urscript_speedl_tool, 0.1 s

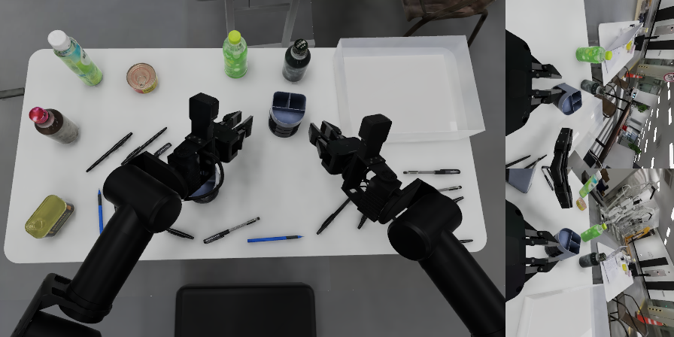R 175 723 255, -37 52 77, 93 26 27, 25. L -1 723 275, 52 51 68, 85 -26 -46, 24. Camera 847, 3 98 22, 100 -3 0

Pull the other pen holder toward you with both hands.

speedl(in_tool([0.008, 0.030, 0.009, 0.00, 0.00, 0.00]), a=5) # right
rq_move(192) # right
speedl(in_tool([0.017, 0.026, 0.029, -0.08, 0.06, 0.02]), a=5) # left
rq_move(193) # left
